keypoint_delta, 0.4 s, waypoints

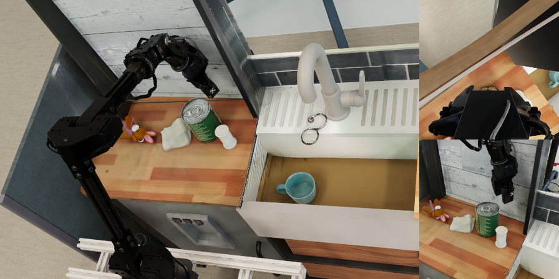R -325 766 684, 15 98 11, 62 -1 -78, 40. Camera 875, -32 77 55, 92 38 0

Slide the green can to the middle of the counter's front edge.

R500547497498499504504499498
